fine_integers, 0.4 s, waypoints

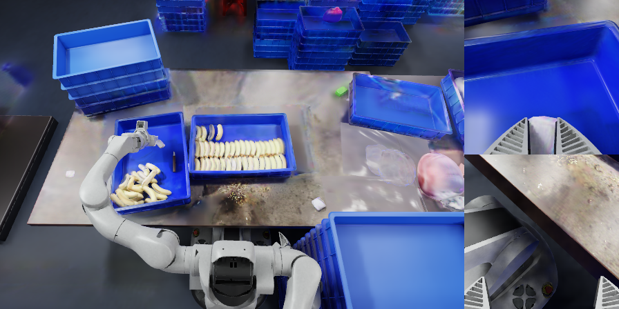R 139 -200 20, 56 26 -79, 67 -70 24, 119. L 684 460 134, 61 0 -79, 1 -100 0, 29. Camera -123 16 1330, 51 -1 -86, 2 -100 2
13933,-19991,1973,-27028,-12031,-10147,11910,68356,46003,13421,-29704,-117,-10153,2868

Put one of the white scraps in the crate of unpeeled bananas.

13930,-19993,1967,-27048,-12020,-10137,11906,68972,46024,8990,-29690,-80,-10136,2513
